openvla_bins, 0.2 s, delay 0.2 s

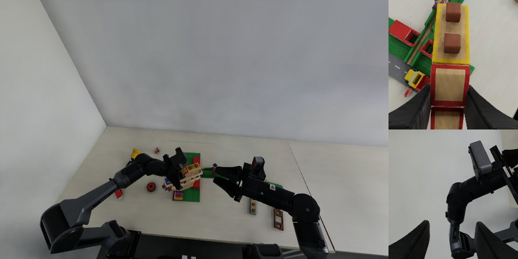R 77 144 482, -91 -25 33, 0 80 60, 44. L -59 198 698, 45 39 81, 44 69 -57, 31. Camera 906, 3 -69 -72

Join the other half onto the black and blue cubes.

128 128 128 128 128 128 114 130 129 134 140 129 154 0
